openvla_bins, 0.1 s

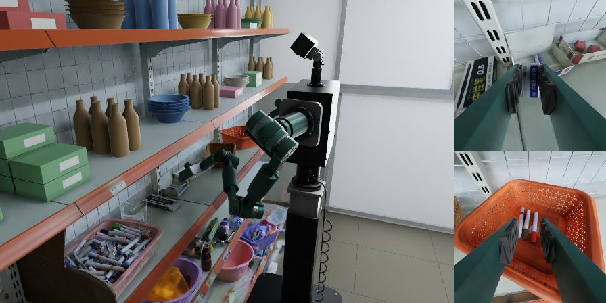R 160 -164 2331, -72 41 56, 48 -29 83, 28. L -215 132 1632, -63 40 67, 62 -25 74, 20. Camera 779, 0 -94 -34

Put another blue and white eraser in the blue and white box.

128 128 128 128 128 128 89 128 128 129 128 128 128 0
